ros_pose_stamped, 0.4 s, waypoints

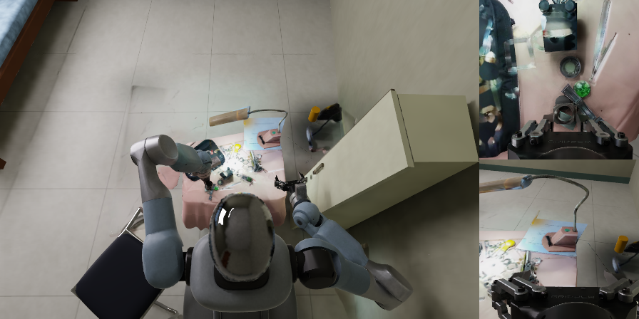R 437 -231 228, 83 7 -55, 11 -99 5, 104. L 464 161 20, 0 0 -100, -87 -50 0, 32. Camera -95 11 1386, 47 -2 -88, -2 -100 1
right_pose: {position: {x: 0.4370, y: -0.2310, z: 0.2281}, orientation: {x: -0.877, y: -0.061, z: -0.476, w: 0.007}}
right_gripper: {position: 0.1036}
left_pose: {position: {x: 0.4636, y: 0.1608, z: 0.0203}, orientation: {x: 0.866, y: -0.499, z: 0.001, w: 0.002}}
left_gripper: {position: 0.0321}

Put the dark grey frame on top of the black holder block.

left_pose: {position: {x: 0.4732, y: 0.1406, z: 0.0603}, orientation: {x: 0.867, y: -0.499, z: 0.001, w: 0.001}}
left_gripper: {position: 0.0280}
